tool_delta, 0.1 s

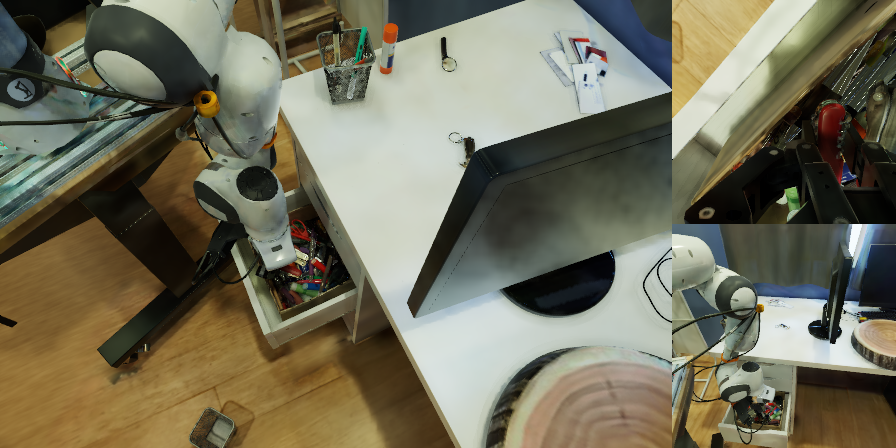R -142 958 384, -2 100 -5, 35 5 93, 24. Camera 662, 0 89 46, 100 0 0

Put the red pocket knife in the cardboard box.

R501499501500500500480
